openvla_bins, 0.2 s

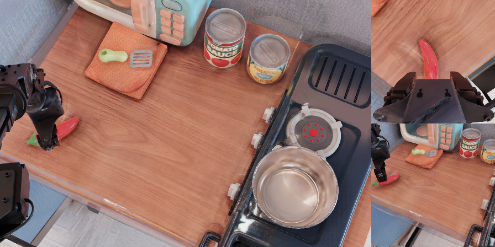R -211 5 868, 0 39 92, 35 86 -36, 47. Camera 854, 0 -39 -92

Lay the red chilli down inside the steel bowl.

128 129 129 127 128 128 245
